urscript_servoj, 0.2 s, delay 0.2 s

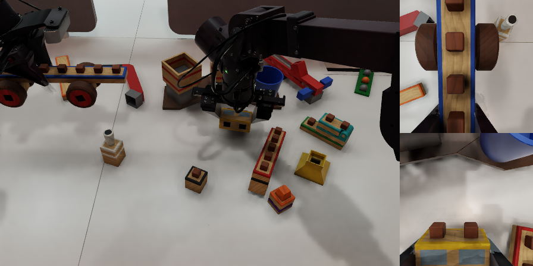R joints 36 130 111 -57 16 46, 422 -45 43, 29 -8 -95, -20 -98 2, 63. L joints 10 126 126 -92 21 100, 421 312 144, -1 -37 -93, -100 0 1, 31. Camera -74 40 533, 68 -2 -74, 0 -100 2
servoj([0.6358, 2.2703, 1.9340, -1.0027, 0.2708, 0.8021]) # right
rq_move(72) # right
servoj([0.1775, 2.1975, 2.2073, -1.6049, 0.3675, 1.7505]) # left
rq_move(164) # left

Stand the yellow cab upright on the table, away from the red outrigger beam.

servoj([0.7786, 1.9986, 1.6179, -0.7285, 0.3042, 0.7061]) # right
rq_move(190) # right
rq_move(255) # left
